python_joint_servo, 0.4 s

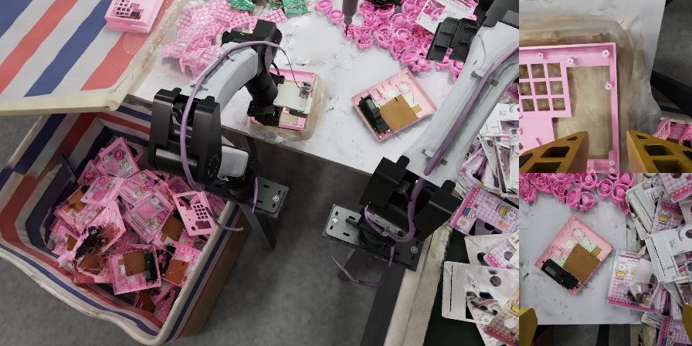R joints -13 76 97 -84 -7 -11, 270 -200 299, 46 2 -89, 0 -100 -2, 94. L joints 3 68 42 -62 12 84, 179 138 72, 6 -20 -98, -99 -16 -3, 26. Camera -226 -91 863, 30 24 -92, 39 -91 -12
right.servo_j([-0.220, 1.334, 1.688, -1.463, -0.121, -0.186])
right.gripper.move(0.094)
left.servo_j([0.056, 1.179, 0.735, -1.079, 0.206, 1.473])
left.gripper.move(0.026)

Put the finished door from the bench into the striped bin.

left.servo_j([-0.430, 1.288, 1.069, -1.265, 0.114, 1.364])
left.gripper.move(0.046)
